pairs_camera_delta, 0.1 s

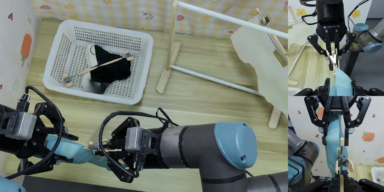R -87 116 758, -78 12 61, 10 -94 32, 8. L -152 105 720, 63 34 70, -17 94 -30, 39. Camera 1255, 0 -29 -96

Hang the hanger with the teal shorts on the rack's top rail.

R: position x=+0 y=+1 z=+0 rotation rx=+0.0 ry=+0.0 rz=-0.1 grip=-8 | L: position x=-14 y=-8 z=-16 grip=+1
